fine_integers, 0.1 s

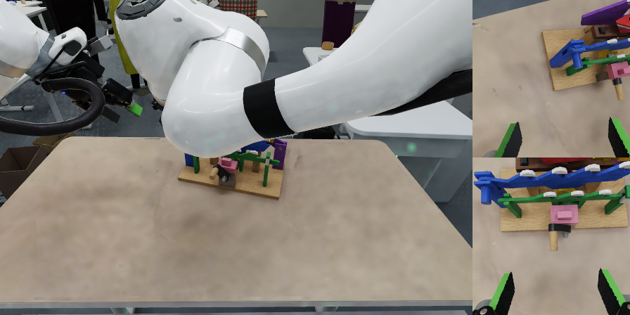R 414 57 219, 48 -13 -87, -26 -96 0, 88. L 512 255 235, 32 -55 -78, -38 -82 43, 88. Camera -75 5 557, 79 -3 -61, -2 -100 2
41374,5707,21943,29457,-3965,7911,8759,51182,25490,23490,25205,-3920,5686,8760

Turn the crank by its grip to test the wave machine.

done
